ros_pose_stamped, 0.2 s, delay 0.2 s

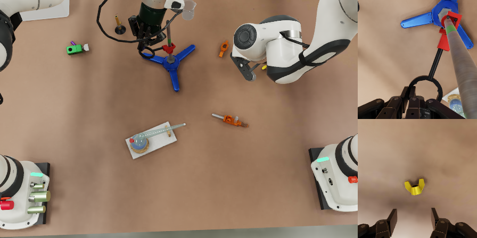R 392 -373 67, 25 -47 -85, 90 44 2, 58. L 396 101 201, -27 35 -89, -57 -81 -15, 9. Camera -185 -6 1067, 34 0 -94, -5 -100 -2
right_pose: {position: {x: 0.3918, y: -0.3735, z: 0.0671}, orientation: {x: 0.509, y: 0.815, z: -0.137, w: 0.242}}
right_gripper: {position: 0.0576}
left_pose: {position: {x: 0.3964, y: 0.1015, z: 0.2008}, orientation: {x: -0.933, y: 0.279, z: 0.187, w: 0.134}}
left_gripper: {position: 0.0089}

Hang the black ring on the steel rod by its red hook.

right_pose: {position: {x: 0.3907, y: -0.3675, z: 0.0707}, orientation: {x: 0.424, y: 0.863, z: -0.124, w: 0.247}}
right_gripper: {position: 0.0567}
left_pose: {position: {x: 0.3966, y: 0.1013, z: 0.2011}, orientation: {x: -0.933, y: 0.279, z: 0.187, w: 0.133}}
left_gripper: {position: 0.0001}
